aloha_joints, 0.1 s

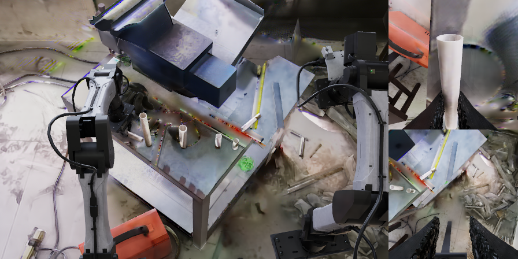R joints -14 77 99 -85 -6 -12, 272 -329 303, 46 0 -89, -2 -100 -1, 38. L joints -9 138 117 -73 7 -61, 439 194 14, -10 -11 -99, 80 -61 -1, 17. Camera -249 88 1106, 51 -9 -85, -17 -98 0
[-0.150, 2.416, 2.041, -1.273, 0.128, -1.072, 0.18, -0.244, 1.348, 1.728, -1.482, -0.102, -0.209, 0.40]

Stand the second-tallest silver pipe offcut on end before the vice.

[-0.145, 2.318, 2.009, -1.298, 0.132, -1.046, 0.00, -0.244, 1.348, 1.728, -1.482, -0.102, -0.209, 0.41]
